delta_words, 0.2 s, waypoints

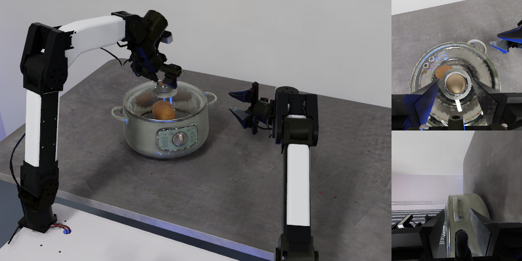R 105 730 1272, -78 4 63, 5 100 0, 45. L -87 656 1248, 31 85 41, 80 0 -60, 65. Camera 847, 0 55 84, 100 0 0

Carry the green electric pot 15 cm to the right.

R right 0 tipaway 0 close 1 L left 15 up 23 near 17 tipnear 1 tipleft 1 open 1
